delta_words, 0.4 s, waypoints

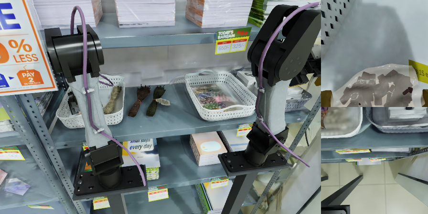R 462 294 536, -7 88 47, 99 1 14, 93. L -327 479 671, -36 66 66, 88 -1 48, 69. Camera 521, 0 59 81, 100 0 0

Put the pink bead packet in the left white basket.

R right 0 tipaway 0 L left 1 tipaway 0 open 16
